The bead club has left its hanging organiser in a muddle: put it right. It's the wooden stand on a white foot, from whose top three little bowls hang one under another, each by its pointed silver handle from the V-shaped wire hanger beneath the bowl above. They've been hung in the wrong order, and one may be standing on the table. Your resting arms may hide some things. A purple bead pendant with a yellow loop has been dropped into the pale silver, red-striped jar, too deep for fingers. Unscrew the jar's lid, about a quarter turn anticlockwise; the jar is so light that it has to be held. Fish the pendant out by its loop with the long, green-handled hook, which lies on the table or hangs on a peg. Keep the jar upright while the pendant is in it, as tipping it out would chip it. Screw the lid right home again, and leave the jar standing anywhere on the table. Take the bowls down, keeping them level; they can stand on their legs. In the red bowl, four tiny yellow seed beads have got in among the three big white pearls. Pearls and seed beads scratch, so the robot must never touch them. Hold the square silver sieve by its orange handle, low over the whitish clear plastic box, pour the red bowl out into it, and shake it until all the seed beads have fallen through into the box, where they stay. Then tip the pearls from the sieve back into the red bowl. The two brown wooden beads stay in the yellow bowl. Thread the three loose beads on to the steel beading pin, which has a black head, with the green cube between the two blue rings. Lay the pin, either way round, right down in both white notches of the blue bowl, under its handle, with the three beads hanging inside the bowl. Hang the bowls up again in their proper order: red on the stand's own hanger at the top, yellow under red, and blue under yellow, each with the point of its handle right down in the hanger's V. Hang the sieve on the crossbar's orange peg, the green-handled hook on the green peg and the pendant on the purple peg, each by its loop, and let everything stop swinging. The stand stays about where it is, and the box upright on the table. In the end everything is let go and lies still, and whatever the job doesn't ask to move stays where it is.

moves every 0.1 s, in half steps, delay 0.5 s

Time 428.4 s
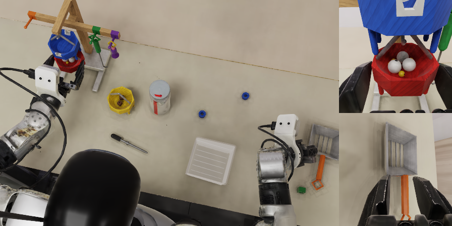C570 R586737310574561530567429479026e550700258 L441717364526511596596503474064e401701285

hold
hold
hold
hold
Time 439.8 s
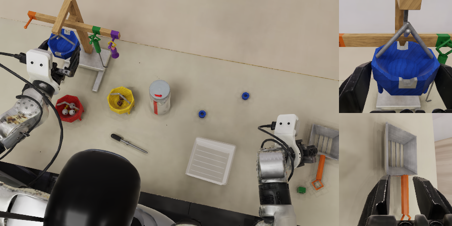C570 R586737310574561530567429479026e550700258 L441703365526513596597501474064e398690287

L497488495
L496492491
L495498489
L497496488
L497498488
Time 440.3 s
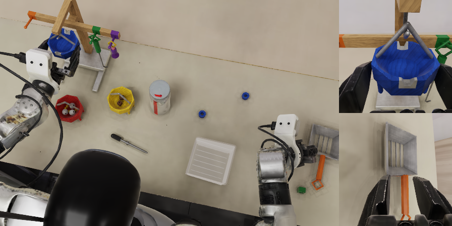C570 R586737310574561530567429479026e550700258 L441701365526512596597501474064e398689287

L495498487
L492500475
L489500462
L493496471
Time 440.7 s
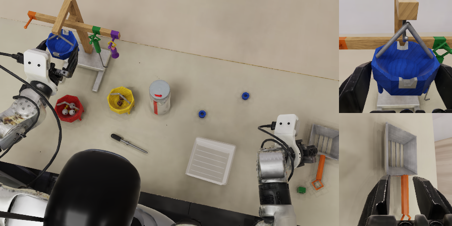C570 R586737310574561530567429479026e550700258 L441701363526513596596501473064e397687286

L501486487
L502488501
hold
L496502501
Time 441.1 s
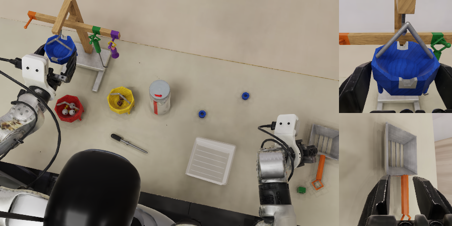C570 R586737310574561530567429479026e550700258 L439702359526515595596502474064e397684284

L494508499
L496506499
hold
hold
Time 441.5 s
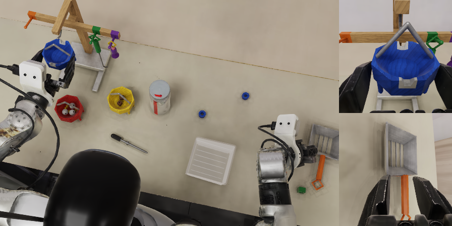C570 R586737310574561530567429479026e550700258 L439700357527512596596501473064e396681282

hold
L481520480498498500490
L464538459498494500490
L447552467502492500490
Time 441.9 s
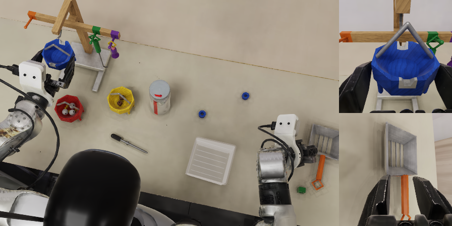C570 R586737310574561530567429479026e550700258 L439700357526513596596501474064e396681282

L444544491512490497490
L429564505508486500490
L422590500499486504490
L422590500499488504490
L420590501499486506490
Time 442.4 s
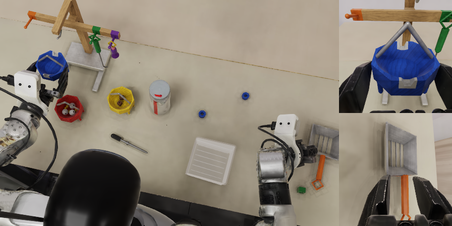C570 R586737310574561530567429479026e550700258 L433708352522517596598500478064e395682279

L426588499497486507490
L430588498497488507490
L456574498497494505490
L477560497497498505490
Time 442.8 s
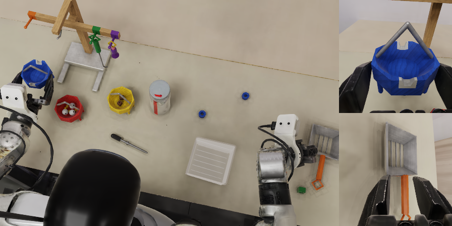C570 R586737310574561530567429479026e550700258 L419720353512513598599498489064e395693274

L495534495
L501518496
L505514497
L507518496
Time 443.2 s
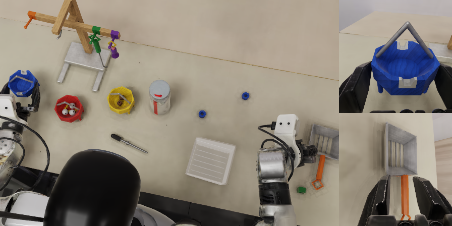C570 R586737310574561530567429479026e550700258 L407734354502513599600498498064e398703272

L505516497
L505510497
L505506497
L508506498
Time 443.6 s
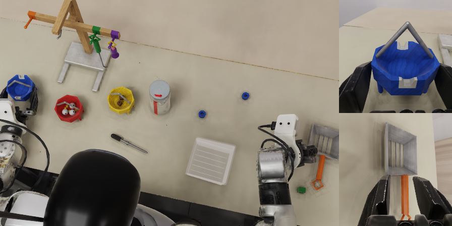C570 R586737310574561530567429479026e550700258 L406738354502513599600500498064e400707273

L508504498
L508506498
L505504497
L504502499
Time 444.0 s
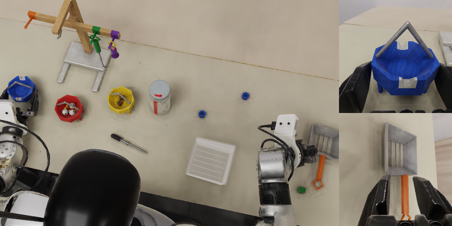C570 R586737310574561530567429479026e550700258 L406740353502513599600500498064e401708273

hold
hold
hold
R504502466479520505500 L500500500500500500519
R509506432460540512500 L500500500500500500519
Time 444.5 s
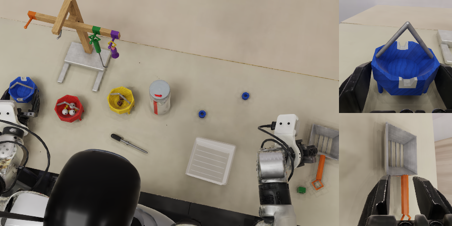C570 R586737310574561530567429479026e550700258 L406740353503514599600500497064e401708273

R506508439464534513500 L500494473500500500517
R503510460477518508500 L500488447
R501504485492504502500 L517474406500506502500
Re508482498 L533458387503512503500
R496500501e508480498 L574460386506522501500
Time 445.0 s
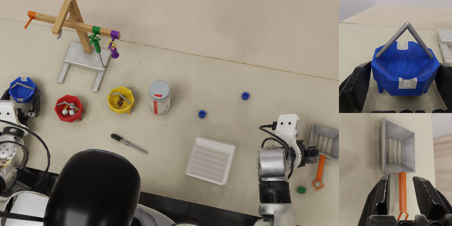C570 R587737305575565513566428479026e549700260 L406740353503514599600500497081e400707271

R494504501 L603470397508526498500
R492506502 L634494439506524492500
L651516468502522491500
L604522490499514494500
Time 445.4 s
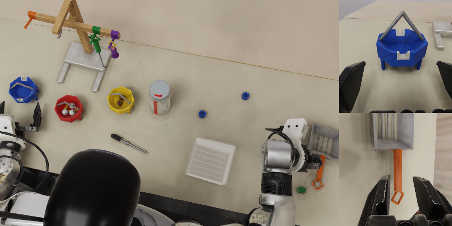C570 R588737301575566505566427480026e549699263 L407739338505518598600504494082e398703265

Re506486499 L551520488496508499500e516526488
Re504486499 L512514489494502501500e505506486
L504508493
R498504500 L503504495
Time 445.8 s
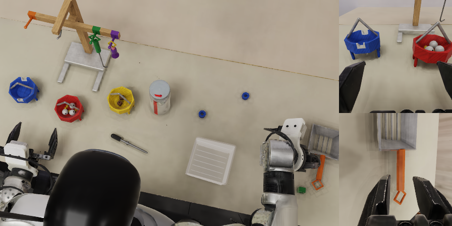C570 R587738302574567506567428480026e550697263 L427735327519511598598501481082e397700258

L503504493
L501504494
L501504496
hold
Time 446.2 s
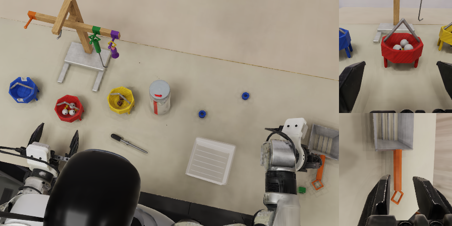C570 R587738302574567506567428480026e550696263 L434737326522512597597501478082e399705257

hold
hold
hold
R523518501 L506502525
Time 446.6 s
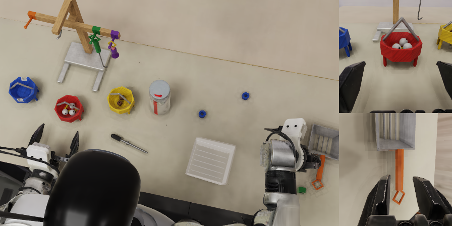C570 R587738302574567505567428480026e550696263 L434738326522513597598500478082e399705257

R544538502500504500500 L512504551
R551540500 L512510567
R545534498497502495500 L507518566
R524520496 L504516552
R512510499 L501514541
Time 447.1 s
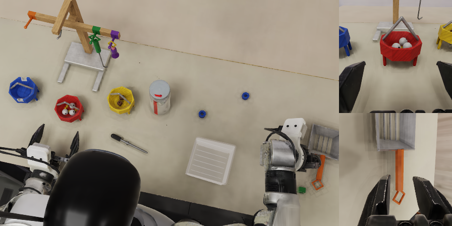C570 R587739302573569506568430480026e550696263 L434737326523513597597500477082e400706258

R504502499 L499510521
L496506511
L497502505
L497500505
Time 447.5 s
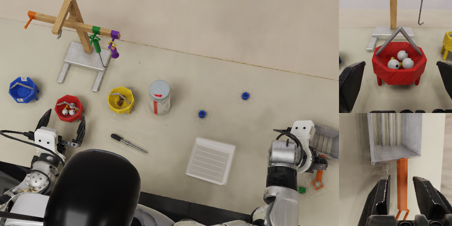C570 R594745302573568504567429479026e549696265 L438738338523512597597500477082e401710264

L497498505
L497498505
L497498505
L497498503
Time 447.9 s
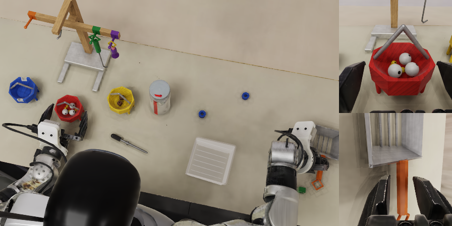C570 R594745302574568504567429479026e549696266 L438740340523513596597501477082e402711266

hold
hold
hold
R500500500500500500474 L500498502502500500460
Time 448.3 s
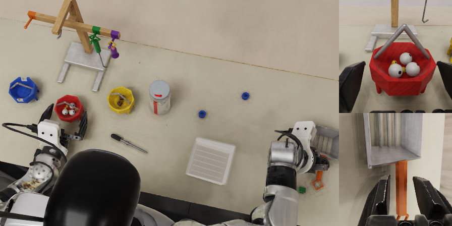C570 R594745302574567504566428479026e549696266 L438740340523513597597500477082e402711266

R500500500500500500474 L499498502502500500460
R501500498500500500486 L499498502502500500460
R502500500500500500488 L500498500502500500460
R502500500500500500488 L500498500502500500460
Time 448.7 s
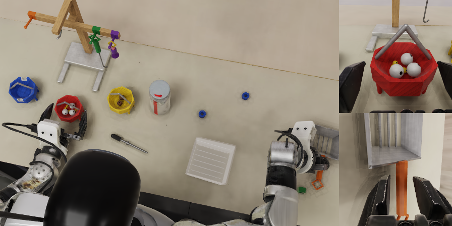C570 R594745302574567504566428479020e549696266 L437740340522514597597500477075e402711266

R501500498500500500488 L500498500500500500460
hold
hold
hold
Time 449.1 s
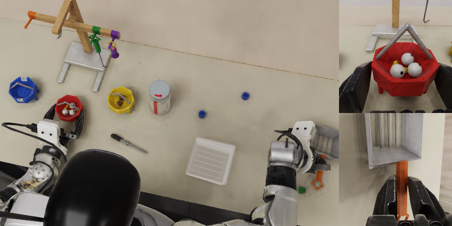C570 R594745302574567504566428480012e549696266 L437740340522513597597500477064e403711266

hold
hold
hold
hold
hold
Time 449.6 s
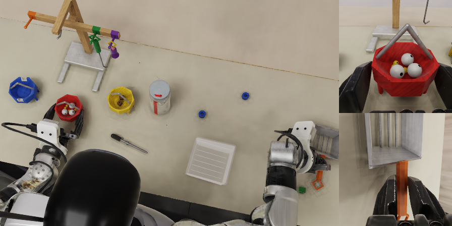C570 R595745302574567504566428480012e549696266 L437739340522513597597500477064e403711266

hold
hold
hold
hold
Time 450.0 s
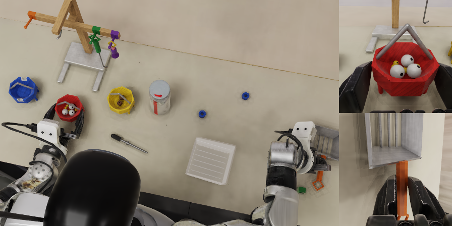C570 R595745302574567504566428480012e549696266 L437739340523513597597500477064e402711266

R491472498502496501490 L515474492500506500490
R483444496504492501490 L527448485500510500490
R432432490515466503490 L562440469502524500490
R382442487525440509490 L590450456501534498490
R347444512526414506490 L608460445500544498490
R336434553532400503490 L615464440500550500490
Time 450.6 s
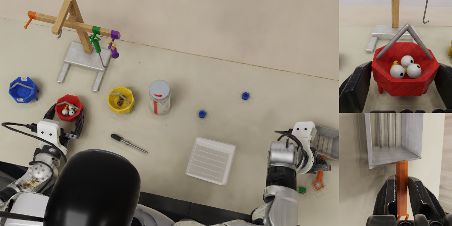C570 R594744302574567505567428480012e550695262 L438739340523513596597501476064e402710267

R345444566524394498490 L618466441500556500490
R360452558517394494490 L618468443500560500490
R374458559515394492490 L619472445499564502490
R387458554512394489490 L619476445499568502490
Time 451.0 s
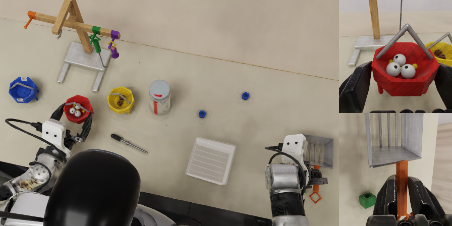C570 R582735294569568526571430496012e553686249 L450730334539513591592500461064e399706268

R407456543508394484490 L617482447497570503490e529526553
R415470522499394480490 L615488448495570503490e541532558
R436500509498418482490 L617490447494572501490
R458526504499440486490 L616492450495572503490
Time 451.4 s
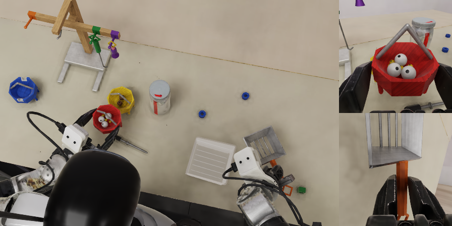C570 R557732298540568562563431535012e551674238 L470723326568512573573502432064e400705274

R481530496496470493490 L607504456493562506490
R496520493498490499490 L600508462493552506490
R505506495 L585518478495532505490
R505502497 L574522491495516505490
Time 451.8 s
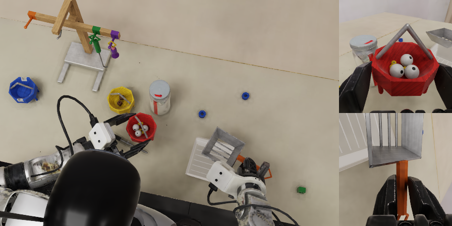C570 R541728303501566575525427564012e549673233 L494717316594511533533504406064e408710286

R505502497 L543518500
R505500497 L521510501
R503502497 L507502503
R503502497 L506496501
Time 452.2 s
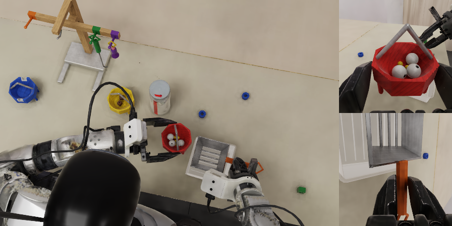C570 R539731303495567574517428567012e550672234 L509716311599512506506502400064e418713295

L506494501
L506492499
L506492501
L504494499
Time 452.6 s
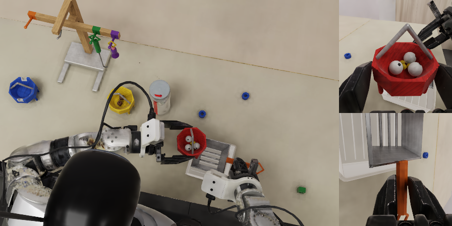C570 R539731303496567575518427566012e550672234 L514720311599515504504499400064e424715298

hold
hold
hold
hold
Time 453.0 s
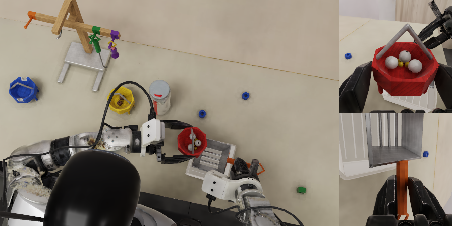C570 R540732303496567574518427566012e550672234 L514719311599515504504500400064e424715298

hold
hold
R500506500 L504502501514506515490
R502512500 L509502502526512533490
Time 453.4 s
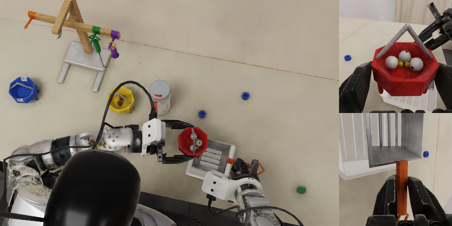C570 R540732303496567574518427566012e550672234 L515719311599514503503500400064e425714299

R502510500 L511506502533516545490
R500506500 L509514502532514550490
L507518503530514550490
L507516504530514550490
L505514503530514550490
L504516509530512550490
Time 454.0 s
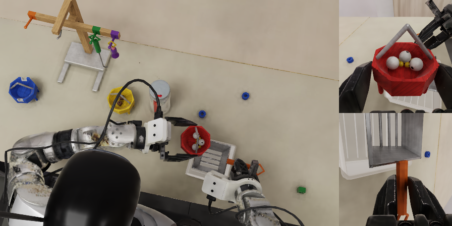C570 R540733302496567574517427567012e550671235 L517718311596528500496515401064e428709304

L503516514531516546490
L505514513530520540490
L508512517532524531490
L512508516531528526490
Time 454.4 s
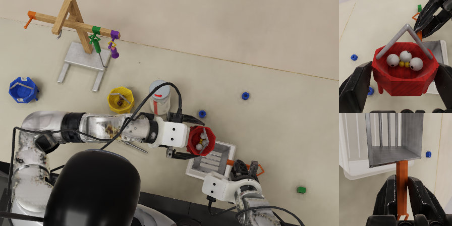C570 R540733302496567574517427566012e550671236 L519718311584554499479533408064e436698312

L514504515532532521490
L516500517532532521490
L514500515531532517490
L514500515530534513490
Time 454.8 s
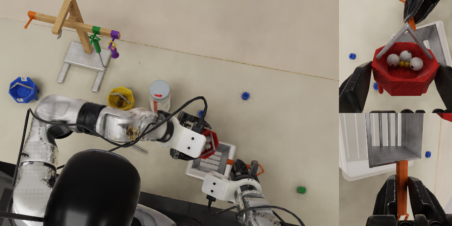C570 R540733302496567574517427566012e550671236 L520720310568573500456541420064e446686316

L513500513529534508490
L514498509530536505490
L514496509530536503490
L514494509529536501490
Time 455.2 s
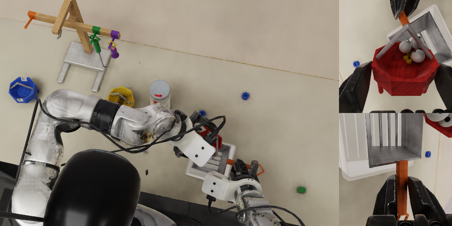C570 R540733303496567574517427566012e550671236 L523721310558581500434546440064e452679315

L514494509527536502490
L514494507527536502490
L516494506527536502490
L514496509527536502490
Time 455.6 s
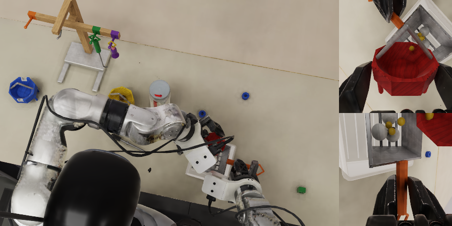C570 R540733303496567574517427566012e550671236 L525722309553585500420551469064e456676314

L511494512518522500490
L506492515510508498490
L504492516
L506490515
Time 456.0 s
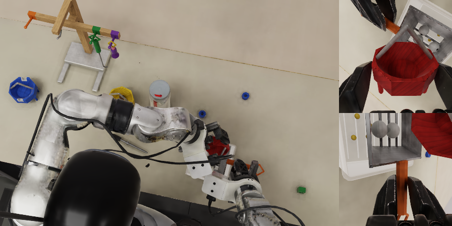C570 R540733303496567574517427566012e550671236 L526722308552586500415552493064e457674313

L506490515503494497490
L504490516501494498490
L503492514
L502494508
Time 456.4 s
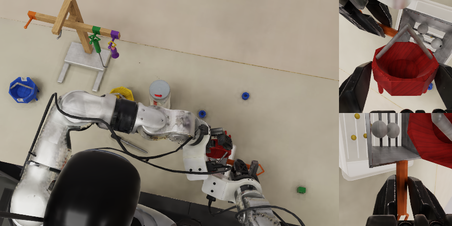C570 R540733303496567574517427566012e550671236 L527723307551586500414551507064e459674312

L503494505
hold
hold
hold
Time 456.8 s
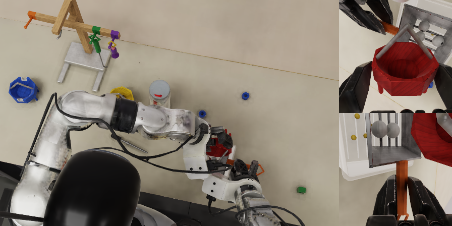C570 R540733303496567574517427566012e550671236 L527722309551586501414551506064e459673312

hold
L492498502484480494490
L485498506469458489490
L477498508455442484490
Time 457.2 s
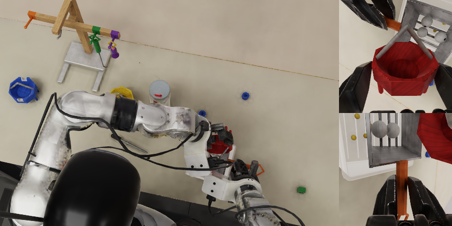C570 R540733303496567574517427566012e550671236 L528722309552586502414552505064e458674313

L478498503451438485490
R504500509 L479496505451438485490
R506498517 L478496503451438485490
R501500496 L476496504451440483490
R495504468 L476494504451440483490
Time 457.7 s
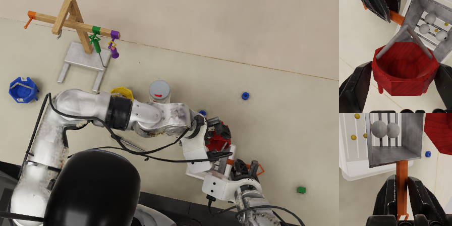C570 R540733303496567574517427566012e550671236 L526721312556583501419556481064e455676314

R497502488 L476494502450450473490
R504496526 L473494500450458461490
R503498512 L473494498453468448490
R499506469497504503490 L479484491455476441490
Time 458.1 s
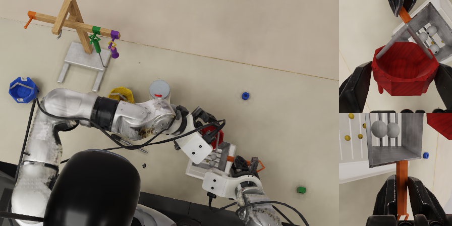C570 R540733304496567574518427566012e550671238 L522721314564577501440550437064e448682316

R500504484 L483478488458480434490e425592446
R502494526501496496490 L483476488458480434490e437588433
R501498514 L482472492459480432490
R499508471496504501490 L479470497461478433490
